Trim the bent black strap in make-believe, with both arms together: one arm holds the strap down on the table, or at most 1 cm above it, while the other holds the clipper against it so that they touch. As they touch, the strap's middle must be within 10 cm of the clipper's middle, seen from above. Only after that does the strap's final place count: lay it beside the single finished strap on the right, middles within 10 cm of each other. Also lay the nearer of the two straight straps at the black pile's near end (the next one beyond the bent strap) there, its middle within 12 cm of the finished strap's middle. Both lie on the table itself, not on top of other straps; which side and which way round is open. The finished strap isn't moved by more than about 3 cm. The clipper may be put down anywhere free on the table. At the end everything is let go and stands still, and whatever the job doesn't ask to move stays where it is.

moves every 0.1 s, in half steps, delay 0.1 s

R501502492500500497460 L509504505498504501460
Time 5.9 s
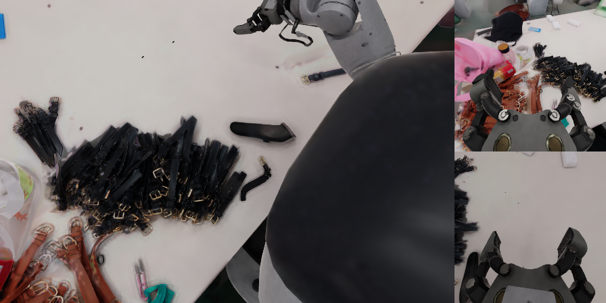C582 R514693366423556531536499593121e604688288 L412662194452528583587502550121e511679147

R502504483498498494460 L519508511496508501460
R503510462495496486469 L542522528488516501460e525478460
R504512446494494479488 L560530542482524503472e532472450
R505514431495492474500e529490515 L580544552476532506483
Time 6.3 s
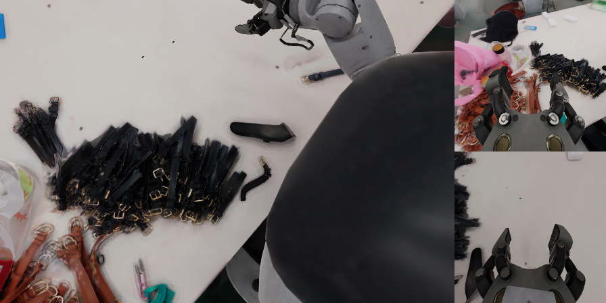C582 R514694361427562529535498594080e605688288 L417664198458532585590506543074e514677143

R507516424494492472500e536484527 L585546558475536507493
R508518418494490469500 L588546561476536506500e515450435
R508518418494488469500 L586544562476538506500
R506514420494490472500e538464572 L590552562472538504500
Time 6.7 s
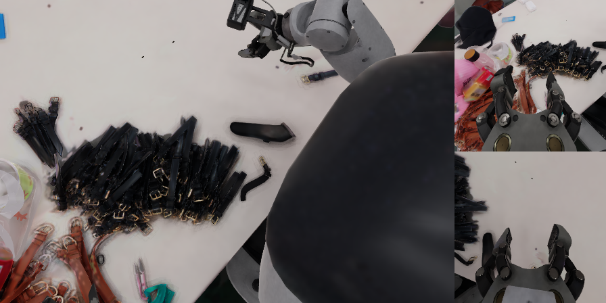C582 R516698346440577521530497595078e610685293 L433672210476544587597516518062e517670134

R506512422494490472500e563424628 L590550562474538505500
R514518426497486467500 L589544563475538507500e462462464
R515518431499488466500 L590544562474538505500
R513516429497488467500e482386637 L590544562475540504500
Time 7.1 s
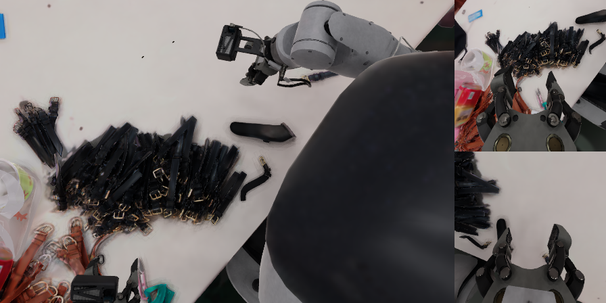C582 R517701329455589512525499597078e615673313 L449681222496559581597521490062e512662125

R514516433500488467500e456386623 L590544562476540506500
R513518442501490469500 L589542560478538507500e393452489
R510522441500490470500 L594540559478538507500e372442501
R506528442495490471500 L599546553473540508500
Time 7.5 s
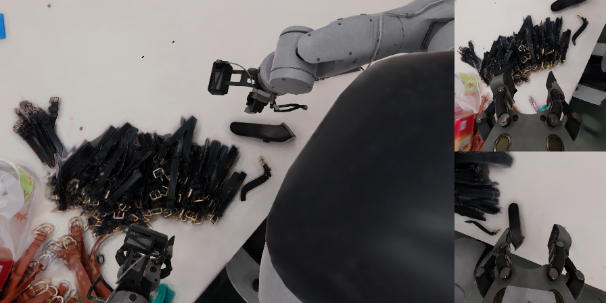C582 R519706313476597506518499598078e607655334 L467690235512572569590521462062e496657124

R503536442495490471500 L600544554475540507500
R498536451496492475500 L604540556478540507500
R498534458497492480500 L604538559479538506500
R500530470499494488500 L606542559479538506500e450558632
